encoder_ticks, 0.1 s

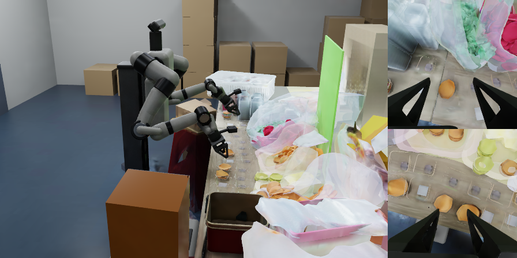R joints 29 34 1 -149 37 79 17, 382 -178 98, 47 11 -88, 26 -97 2, 59. L joints 28 26 35 -135 29 64 -7, 443 405 131, 70 12 -71, 18 -98 0, 89. Torso joints 666. Base. Camera 404 -1853 833, -9 93 -34, 99 10 0
2374,2436,2062,350,2469,2948,2245,59,2369,2349,2449,515,2381,2776,1967,89,666,0,0,2048

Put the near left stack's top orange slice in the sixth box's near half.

2386,2478,2140,350,2557,2926,2244,67,2387,2361,2446,526,2384,2749,1962,84,672,0,0,2048
